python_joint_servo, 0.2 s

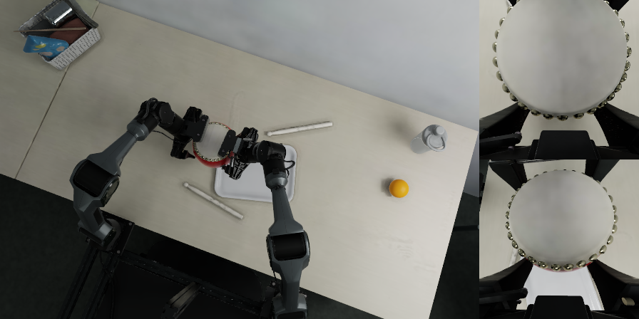R joints 22 121 -96 33 58 -74, 366 20 110, -1 50 -86, 100 -3 -3, 100. L joints -10 111 -77 -32 60 93, 364 142 104, 2 -43 -90, -100 -7 2, 100. Camera 120 -106 1387, 18 8 -98, 37 -93 0
right.servo_j([0.384, 2.116, -1.667, 0.573, 1.016, -1.284])
right.gripper.move(0.100)
left.servo_j([-0.180, 1.942, -1.336, -0.552, 1.041, 1.621])
left.gripper.move(0.100)

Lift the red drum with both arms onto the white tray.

right.servo_j([0.318, 2.048, -1.537, 0.630, 0.988, -1.408])
left.servo_j([-0.288, 1.965, -1.385, -0.569, 1.014, 1.536])
